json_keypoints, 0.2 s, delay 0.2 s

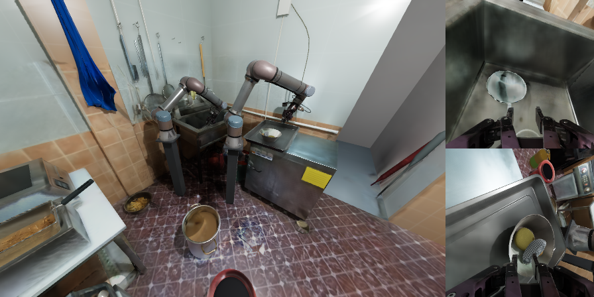R 252 -724 159, -32 47 -82, -45 69 57, 26. L 537 77 -59, -43 50 -75, 47 84 28, 39. Camera -993 -372 600, 83 14 -54, 17 -99 1
{"right": {"points": [289.9, -781.3, 257.8, 262.5, -740.3, 146.0, 241.5, -708.4, 172.5]}, "left": {"points": [588.8, 17.2, 30.6, 550.5, 101.9, -50.9, 522.7, 52.4, -67.7]}}

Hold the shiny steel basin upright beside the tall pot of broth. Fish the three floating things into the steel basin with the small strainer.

{"right": {"points": [290.8, -780.9, 261.0, 263.5, -740.1, 149.1, 242.5, -708.2, 175.5]}, "left": {"points": [588.8, 17.0, 33.6, 550.5, 101.6, -47.9, 522.8, 52.3, -64.7]}}
